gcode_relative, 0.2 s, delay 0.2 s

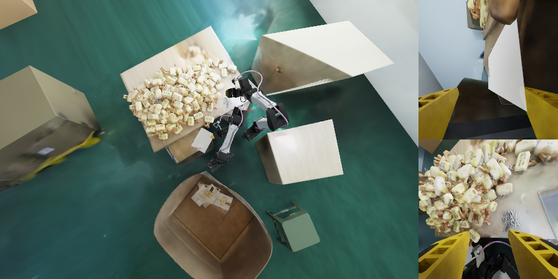R 326 -190 215, 59 22 -78, -27 -85 -45, 59. L 177 102 19, 30 94 -15, 7 -18 -98, 94. Camera 56 230 1439, 8 -7 -99, -64 -77 0

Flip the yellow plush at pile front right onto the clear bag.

T1 G91 G1 X0.0 Y0.0 Z0.0 A0.0 B0.0 C0.0 S59.5
T2 G91 G1 X-4.1 Y-9.4 Z16.0 A-3.9 B2.8 C-1.3 S94.4
